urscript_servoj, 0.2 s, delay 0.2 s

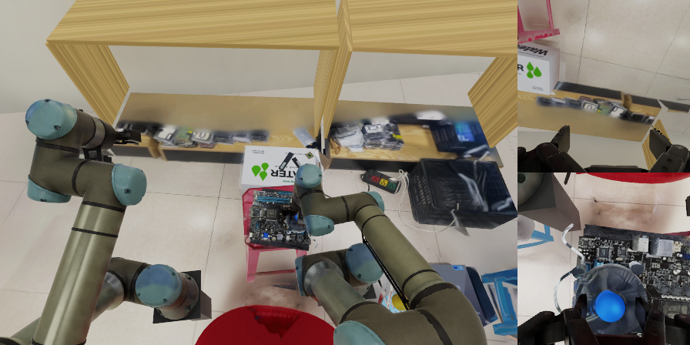R joints 93 -119 150 -121 -91 12, 219 -160 536, 0 0 -100, 14 99 0, 58. L joints 73 -128 112 -103 -81 -15, 369 376 885, 49 2 -87, -2 100 1, 88. Camera -181 10 1551, 52 -3 -86, -10 -99 -2
servoj([1.6308, -2.0803, 2.6197, -2.1176, -1.5837, 0.2139]) # right
rq_move(87) # right
servoj([1.2788, -2.2270, 1.9606, -1.8019, -1.4214, -0.2559]) # left
rq_move(0) # left

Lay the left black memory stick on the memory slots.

servoj([1.6312, -2.1074, 2.5953, -2.0659, -1.5837, 0.2144]) # right
rq_move(88) # right
